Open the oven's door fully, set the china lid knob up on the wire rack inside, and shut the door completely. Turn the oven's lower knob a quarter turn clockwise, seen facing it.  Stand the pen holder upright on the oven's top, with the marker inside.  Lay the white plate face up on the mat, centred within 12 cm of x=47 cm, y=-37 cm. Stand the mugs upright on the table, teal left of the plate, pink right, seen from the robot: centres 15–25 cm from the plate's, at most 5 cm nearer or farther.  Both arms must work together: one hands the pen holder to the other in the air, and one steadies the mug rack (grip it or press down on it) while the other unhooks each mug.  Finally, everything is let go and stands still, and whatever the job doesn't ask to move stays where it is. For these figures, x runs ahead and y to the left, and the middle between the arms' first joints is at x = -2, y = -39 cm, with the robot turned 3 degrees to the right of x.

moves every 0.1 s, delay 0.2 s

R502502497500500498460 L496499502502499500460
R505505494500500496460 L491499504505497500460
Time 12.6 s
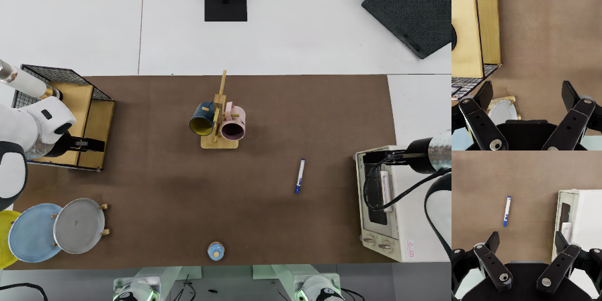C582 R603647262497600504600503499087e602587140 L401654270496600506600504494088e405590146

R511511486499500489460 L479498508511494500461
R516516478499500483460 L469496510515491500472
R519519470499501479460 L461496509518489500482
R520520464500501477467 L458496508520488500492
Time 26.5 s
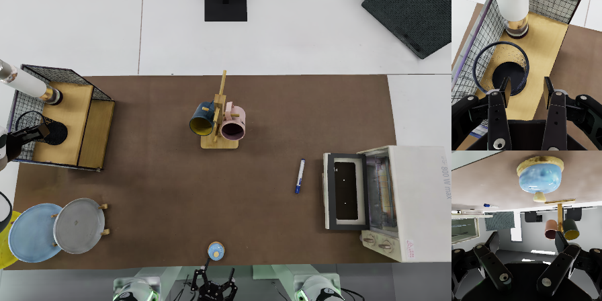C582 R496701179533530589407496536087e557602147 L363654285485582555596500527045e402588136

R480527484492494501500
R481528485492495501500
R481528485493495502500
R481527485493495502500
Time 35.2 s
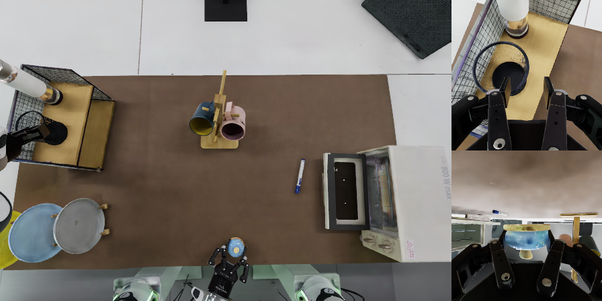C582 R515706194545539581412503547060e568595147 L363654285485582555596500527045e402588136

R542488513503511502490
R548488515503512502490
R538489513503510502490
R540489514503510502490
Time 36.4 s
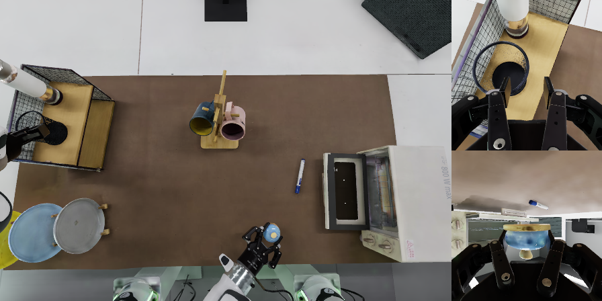C582 R548701207569538561434500575060e580590139 L363654285485582555596500527045e402588136

R541489512501511500490
R546488514501512500490
R537490511500509500490
R538490511500510500490
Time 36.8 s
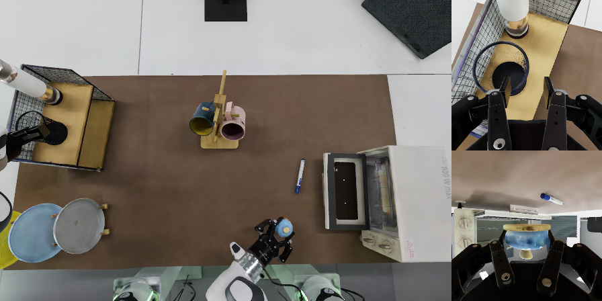C582 R559700211576537553443500582060e583589138 L363654285485582555596500527045e402588136

R541490511500511500490
R546489512500512500490
R537491510500510500490
R538491510500510500490
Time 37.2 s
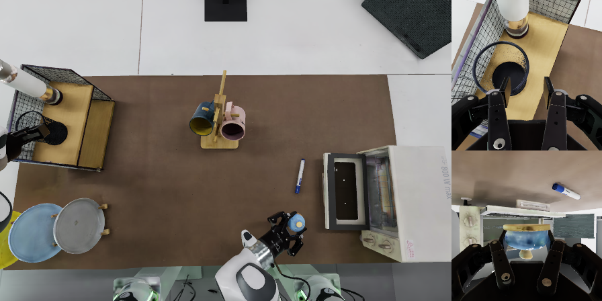C582 R570698216582537544453500588060e585588138 L363654285485582555596500527045e402588136

R539490511500511500490
R544489513500512500490
R536490510500509500490
R536490512501510500490
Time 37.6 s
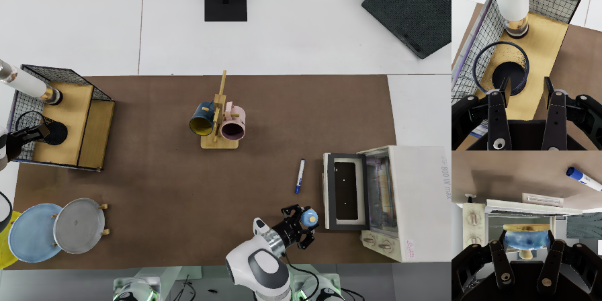C582 R581697219586538534464500593060e587588138 L363654285485582555596500527045e402588136

R537489513501510500490
R542488517501511499490
R534489515500509499490
R535488517500509499490
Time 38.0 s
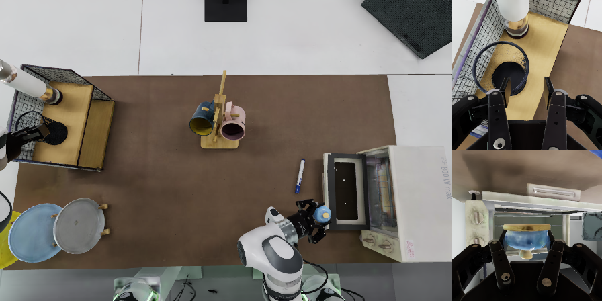C582 R593696222590538523475500597060e588588139 L363654285485582555596500527045e402588136

R536488519501509499490
R541488521501511498490
R533490518500508498490
R535492517500507498490
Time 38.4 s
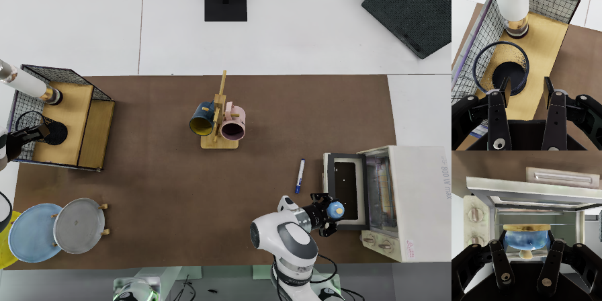C582 R603694226591539513487499599060e590588141 L363654285485582555596500527045e402588136

R538493516500507497490
R544494517500507497490
R534495514499505498490
R536497512499503498490
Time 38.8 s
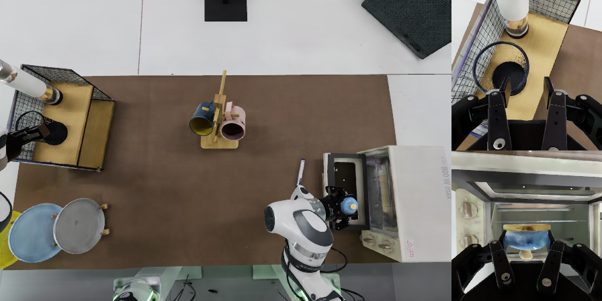C582 R615692229592539504496499600060e592588143 L363654285485582555596500527045e402588136

R538498510
R545498509500500498490
R537498506
R539498503
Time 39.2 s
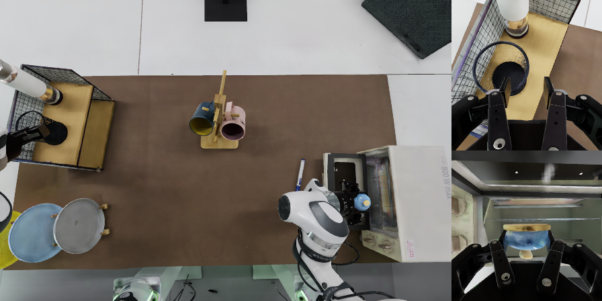C582 R625692231592539500500499600060e594588145 L363654285485582555596500527045e402588136

R541497501
R543496500
R546496498
R543495498
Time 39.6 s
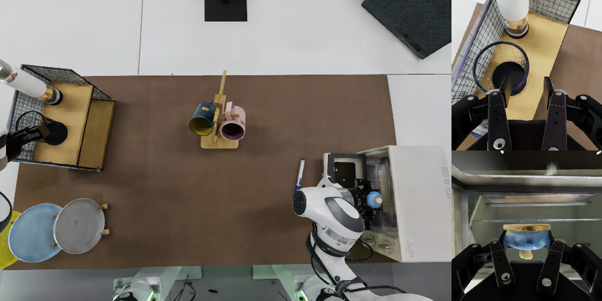C582 R637693233592539499501500600060e596588145 L363654285485582555596500527045e402588136

R535495498
R529495498
R524495498
R521495498
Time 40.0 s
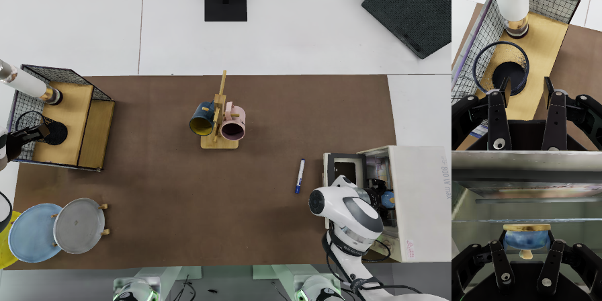C582 R648693233592539499502499600060e598588144 L363654285485582555596500527045e402588136

R519495499
R517495499
R515495499
R512497499
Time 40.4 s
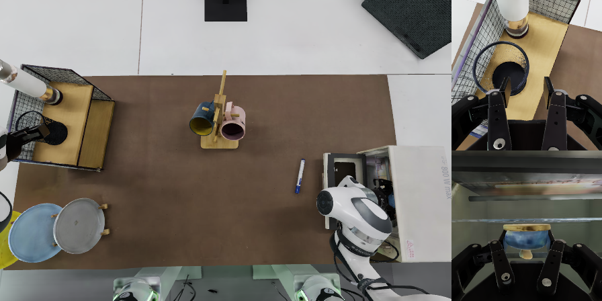C582 R653693233592538499501499600060e599587143 L363654285485582555596500527045e402588136

R510500499
R508500499
R506501499
R505501499
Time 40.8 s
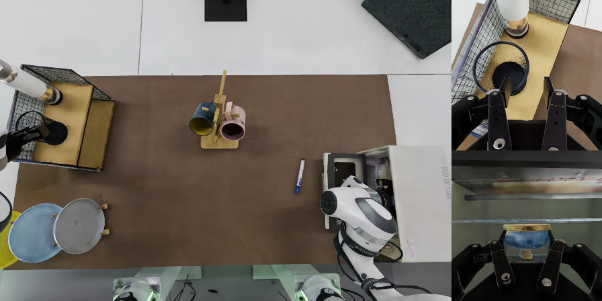C582 R655694232592539499501500600060e600587143 L363654285485582555596500527045e402588136

R505501499
R505501499
R505501499500499499525
R504501499500499499525
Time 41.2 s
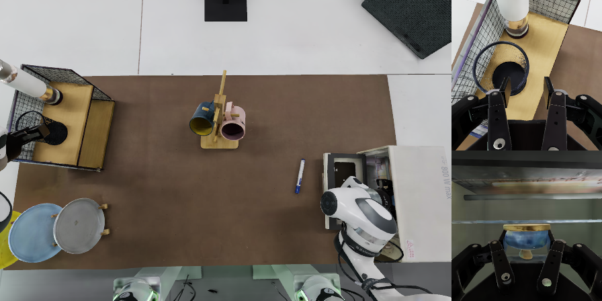C582 R656694232592538499501500600060e600587143 L363654285485582555596500527045e402588136

R504501499500499499525
R502501500500499499519
R501500500501499499510
hold
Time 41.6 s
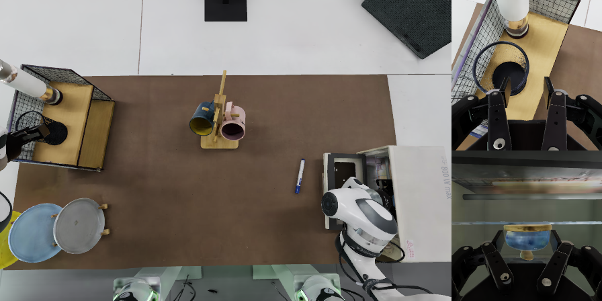C582 R657694232593537500500501600084e600587144 L363654285485582555596500527045e402588136

hold
hold
hold
hold
